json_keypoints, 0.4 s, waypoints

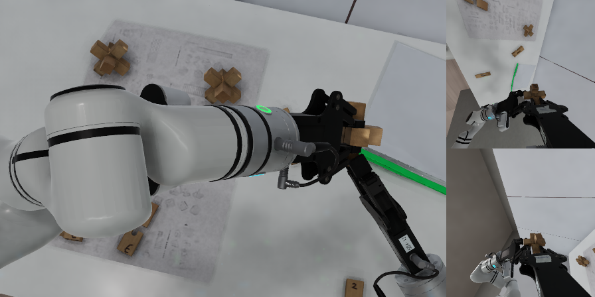R 358 -115 333, 59 71 39, 41 14 -90, 29. L 376 -96 370, 41 -57 -71, 90 12 42, 19. Camera 157 -17 949, 28 7 -96, 26 -97 0
{"right": {"points": [286.8, -199.5, 286.6, 347.9, -118.3, 355.1, 368.4, -111.2, 310.7]}, "left": {"points": [326.4, -27.8, 455.8, 393.1, -93.7, 378.4, 358.0, -98.5, 362.1]}}

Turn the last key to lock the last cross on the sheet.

{"right": {"points": [275.5, -211.0, 269.1, 337.0, -129.4, 336.8, 357.1, -122.5, 292.1]}, "left": {"points": [328.5, -22.0, 452.4, 384.6, -91.0, 371.1, 366.5, -92.8, 362.7]}}
